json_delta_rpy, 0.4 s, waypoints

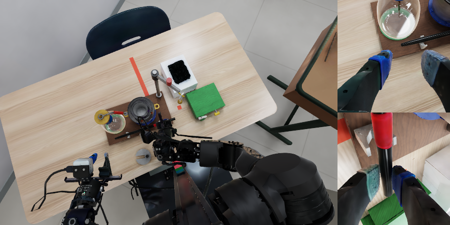R 245 -31 45, 52 -27 -81, 83 -9 56, 11. L 210 221 190, 73 -28 -62, -36 -93 0, 31. Camera 144 1 770, 18 -8 -98, -41 -91 0

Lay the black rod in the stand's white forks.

{"right": {"position": {"x": -0.6, "y": -0.4, "z": -12.8}, "rotation": {"roll": -0.2, "pitch": 0.1, "yaw": 0.2}, "grip": 0.00}, "left": {"position": {"x": 0.1, "y": 0.2, "z": 0.2}, "rotation": {"roll": 0.1, "pitch": 0.2, "yaw": -0.1}, "grip": 0.35}}
